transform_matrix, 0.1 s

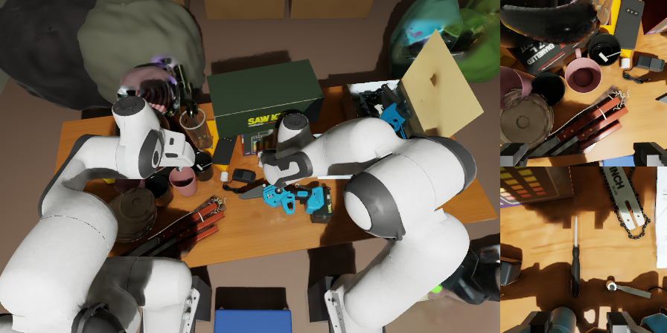R 416 -89 131, -1 0 -100, 0 -100 0, 40. L 322 293 315, -2 0 -100, 0 -100 0, 78. Camera -97 20 1119, 47 2 -88, 1 -100 -2
right matrix: 1.000 -0.002 -0.009 0.416 -0.002 -1.000 0.001 -0.089 -0.009 -0.001 -1.000 0.131; gripper: 0.040
left matrix: 1.000 -0.004 -0.015 0.322 -0.004 -1.000 -0.003 0.293 -0.015 0.003 -1.000 0.315; gripper: 0.078

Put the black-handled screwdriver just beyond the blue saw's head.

right matrix: 1.000 -0.001 -0.005 0.417 -0.001 -1.000 0.003 -0.088 -0.005 -0.003 -1.000 0.130; gripper: 0.042
